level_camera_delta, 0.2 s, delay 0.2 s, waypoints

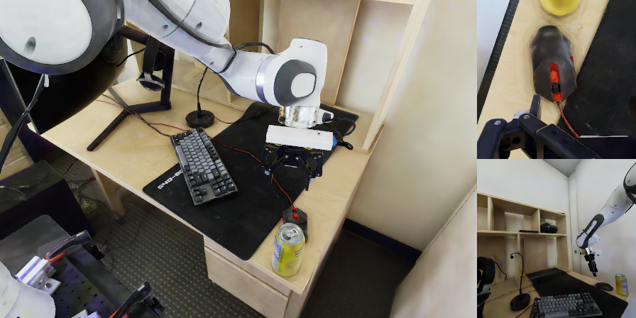R 125 518 502, -6 95 -29, -97 1 25, 88. Camera 629, 0 64 76, 100 0 0

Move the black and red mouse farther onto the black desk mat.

R514513483504485501500
